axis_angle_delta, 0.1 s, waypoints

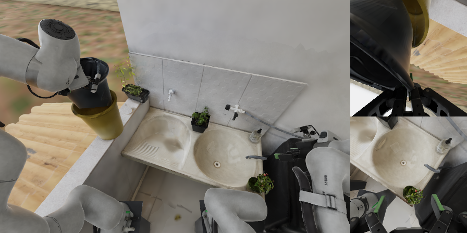R 191 -569 440, 44 13 -89, 28 -96 0, 91. L 391 424 679, 31 53 -79, -93 2 -36, 6. Camera -117 -41 1072, 66 -1 -75, -1 -100 0

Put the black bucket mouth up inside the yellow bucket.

right position: 0.0 0.0 0.0; rotation: 0.08 -0.49 -0.87 0.4
left position: -0.5 0.1 -10.6; rotation: -0.67 -0.55 0.50 2.4; gripper: 0.0
